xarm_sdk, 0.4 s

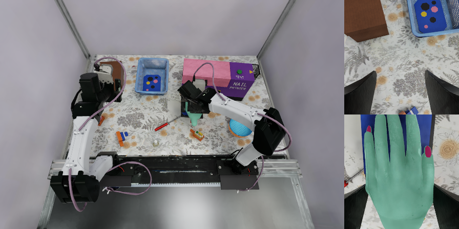R 272 -92 128, 56 -5 -83, -6 -100 2, 87. L 302 290 242, 86 -13 -50, -15 -99 0, 70. Camera -193 41 940, 47 -2 -88, -1 -100 2
right.set_servo_cartesian([271.8, -91.9, 128.4, 178.6, -34.2, -2.9])
right.set_gripper_position(801)
left.set_servo_cartesian([302.2, 289.7, 241.5, -179.5, -60.1, -9.1])
left.set_gripper_position(642)

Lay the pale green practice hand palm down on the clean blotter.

right.set_servo_cartesian([286.6, -91.2, 146.1, 180.0, -39.8, -5.7])
right.set_gripper_position(423)
left.set_servo_cartesian([302.2, 289.9, 241.5, -179.5, -60.1, -9.1])
left.set_gripper_position(643)
